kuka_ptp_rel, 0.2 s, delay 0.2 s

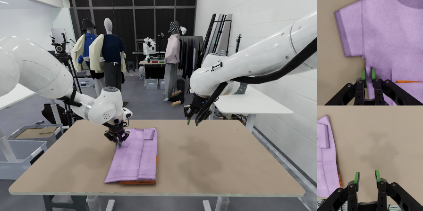R joints 31 -5 -10 -127 7 135 18, 531 -193 166, 17 17 -97, 1 -98 -17, 36. L joints -25 13 3 -126 11 146 -31, 551 209 19, 17 5 -98, 2 -100 -4, 12. Camera -158 -32 563, 92 2 -40, 1 -100 -1

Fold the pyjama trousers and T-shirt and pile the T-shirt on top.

R: GRIP(35.6)
L: PTP_REL {A1 -1.76, A2 -1.08, A3 -0.35, A4 3.40, A5 1.26, A6 -5.53, A7 -2.26}
L: GRIP(0.1)
